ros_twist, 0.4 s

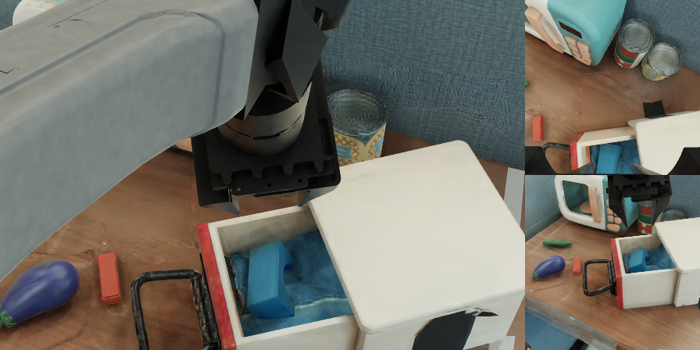R 326 -17 136, 46 19 -87, 48 -88 7, 45. Camera -8 -147 589, 60 24 -76, 37 -93 0

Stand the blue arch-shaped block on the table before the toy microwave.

twist: {linear: {x: 0.006, y: -0.004, z: -0.018}, angular: {x: -0.01, y: -0.01, z: 0.00}}
gripper: {position: 0.045}
